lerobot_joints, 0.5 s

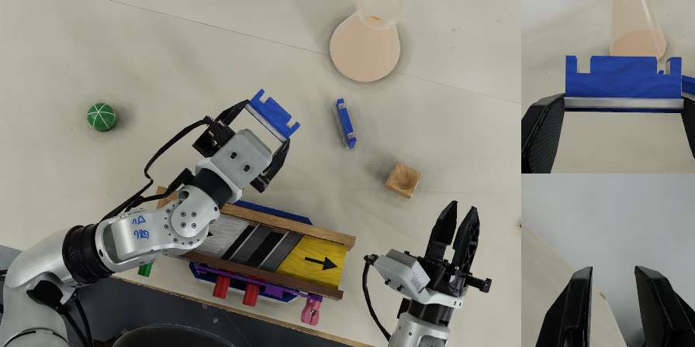R joints -26 -84 66 -25 22 5 -75, 300 -238 161, 96 -10 27, -27 -61 75, 24. L joints -46 34 -37 -27 -53 51 42, 364 11 133, 87 -38 -31, -47 -84 -28, 65. Camera 102 -44 918, 25 6 -97, 22 -98 0
{"right_j1.pos": -26.2, "right_j2.pos": -83.5, "right_j3.pos": 65.9, "right_j4.pos": -24.8, "right_j5.pos": 21.7, "right_j6.pos": 4.8, "right_j7.pos": -74.7, "right_grip.pos": 29, "left_j1.pos": -46.0, "left_j2.pos": 33.9, "left_j3.pos": -37.3, "left_j4.pos": -27.2, "left_j5.pos": -52.7, "left_j6.pos": 51.4, "left_j7.pos": 41.9, "left_grip.pos": 78}

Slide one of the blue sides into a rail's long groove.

{"right_j1.pos": -33.4, "right_j2.pos": -73.6, "right_j3.pos": 51.1, "right_j4.pos": -27.5, "right_j5.pos": 38.8, "right_j6.pos": -11.1, "right_j7.pos": -56.0, "right_grip.pos": 29, "left_j1.pos": -42.7, "left_j2.pos": 46.5, "left_j3.pos": -45.8, "left_j4.pos": -27.1, "left_j5.pos": -22.5, "left_j6.pos": 11.8, "left_j7.pos": 26.7, "left_grip.pos": 30}
